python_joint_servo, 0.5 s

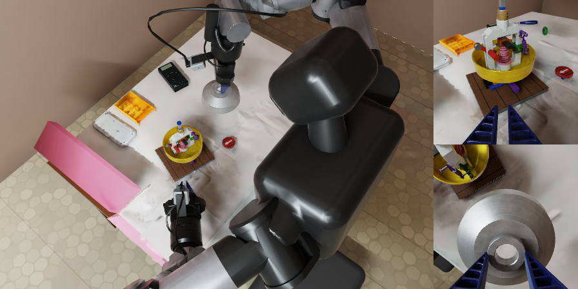R joints -105 -67 85 -99 -105 76 -79, 410 -171 260, 12 11 -99, 70 -72 0, 40. L joints -40 77 -97 -117 -93 44 -54, 324 128 128, 67 -70 -24, -72 -69 0, 13. Camera -42 415 1153, 32 -39 -86, -78 -62 -1
right.servo_j([-1.838, -1.177, 1.490, -1.727, -1.826, 1.327, -1.381])
right.gripper.move(0.040)
left.servo_j([-0.695, 1.341, -1.701, -2.049, -1.618, 0.770, -0.947])
left.gripper.move(0.013)

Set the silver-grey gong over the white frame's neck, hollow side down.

right.servo_j([-1.961, -0.922, 1.440, -1.520, -1.874, 1.414, -1.280])
right.gripper.move(0.000)
left.gripper.move(0.012)
